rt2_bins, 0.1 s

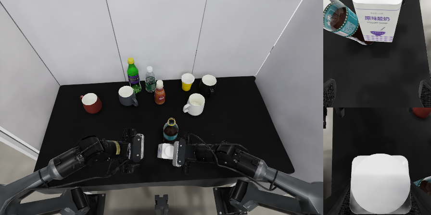R 144 -44 198, 30 72 -63, 94 -12 31, 53. L 152 78 206, 29 -46 -84, -93 8 -36, 98. Camera -96 -2 866, 55 -2 -83, -4 -100 0

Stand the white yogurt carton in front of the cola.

0 128 125 112 124 143 118 154 128 128 128 128 128 128 1
